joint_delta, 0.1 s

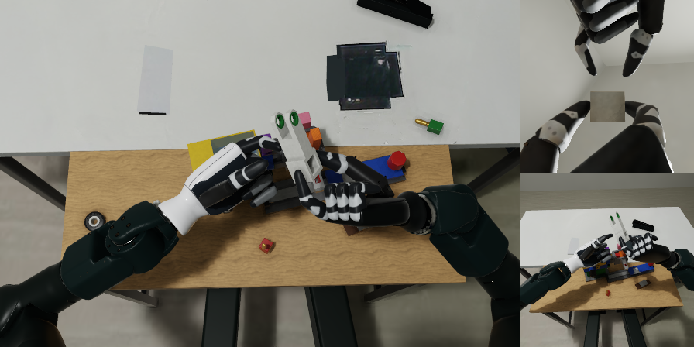R joints -43 -34 26 -14 -112 3 -49, 394 -15 355, 60 76 26, -77 44 47, 31, tips 8 70 188, 24 121 186, 7 87 132, -14 98 127, -34 112 121. L joints -45 38 -39 -27 -96 13 27, 409 28 347, 12 -69 72, 73 -43 -54, 32, tips 10 100 184, 0 138 196, 15 94 146, 37 102 140, 57 114 131. Camera 180 39 1017, 29 0 -96, 1 -100 0

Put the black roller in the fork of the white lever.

R491467483492533483500469r500500500 L499542464497506475488525t499496502i499504500
